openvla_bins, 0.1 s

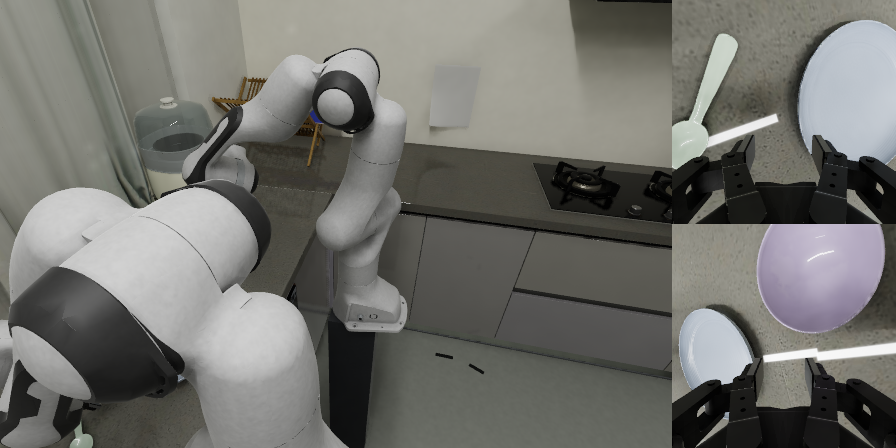R -374 97 1073, -27 95 16, 43 -3 90, 38. L -479 343 775, 10 56 82, 46 -76 46, 51. Camera 816, 0 -81 -58

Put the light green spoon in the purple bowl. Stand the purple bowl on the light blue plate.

126 122 135 131 129 127 114 124 129 127 123 133 135 154
